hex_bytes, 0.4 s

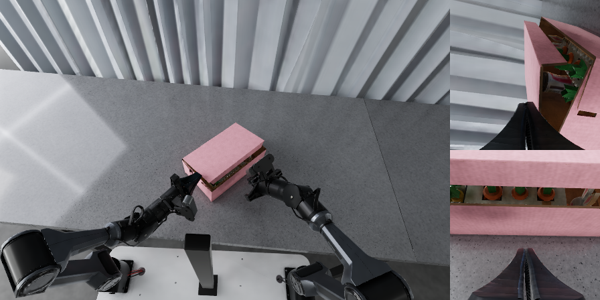R 109 740 378, -46 70 54, 76 0 65, 0. L -69 699 367, 66 5 75, 12 98 -17, 0. Camera 834, 2 83 56, 100 -3 0

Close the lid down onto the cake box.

800800800800800800FFF8248189608077FB800FFF
